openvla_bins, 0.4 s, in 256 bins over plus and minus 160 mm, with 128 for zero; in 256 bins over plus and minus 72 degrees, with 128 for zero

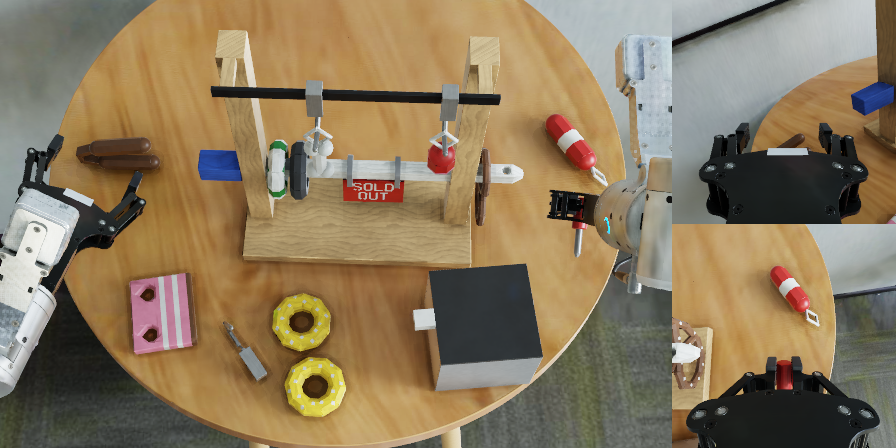R 231 -18 909, -1 -8 100, 100 10 2, 12. L -221 -48 884, 26 -76 59, 90 42 15, 70. Camera 877, -2 -45 -89

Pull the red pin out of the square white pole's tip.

136 140 159 105 140 141 0 128 128 128 128 128 128 255
